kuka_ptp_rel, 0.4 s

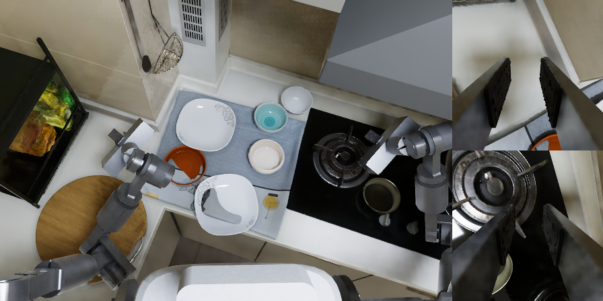R joints 139 -60 -101 -108 32 126 -31, 494 -445 169, 41 -10 -91, 66 -65 37, 25. L joints -106 -100 136 -115 38 116 -78, 538 314 144, 55 30 -78, 71 -66 25, 25. Camera 12 32 1244, 40 -3 -92, -2 -100 2

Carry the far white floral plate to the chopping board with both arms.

R: GRIP(25.2)
L: PTP_REL {A1 11.36, A2 0.73, A3 11.05, A4 -0.60, A5 12.18, A6 -15.90, A7 -20.37}
L: GRIP(25.2)
